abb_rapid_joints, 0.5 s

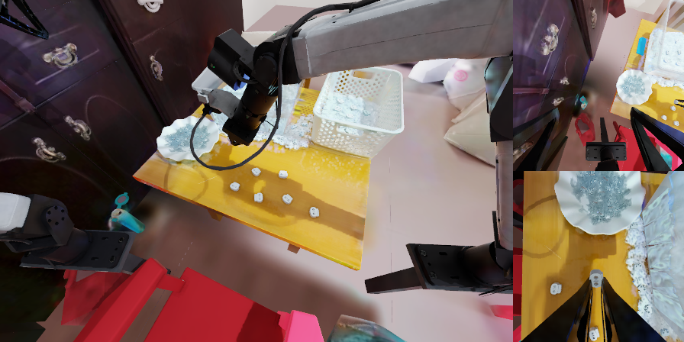R joints 61 129 109 -42 -1 -9, 259 82 85, 20 41 -89, 94 -34 6, 15. L joints 12 77 99 -83 5 11, 280 445 318, 50 2 -87, 0 -100 -2, 98. Camera -83 0 424, 59 6 -81, 5 -100 -3
T_ROB_R: MoveAbsJ [61.4,129.1,108.7,-42.5,-1.1,-9.2], vmax, fine, tool0;
T_ROB_R: g_MoveTo 14.9;
T_ROB_L: MoveAbsJ [12.4,77.1,99.1,-82.7,5.1,10.8], vmax, fine, tool0;
T_ROB_L: g_MoveTo 98.2;

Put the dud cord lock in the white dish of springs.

T_ROB_R: MoveAbsJ [61.9,139.8,122.2,-31.3,-0.1,-4.2], vmax, fine, tool0;
T_ROB_R: g_MoveTo 9.8;
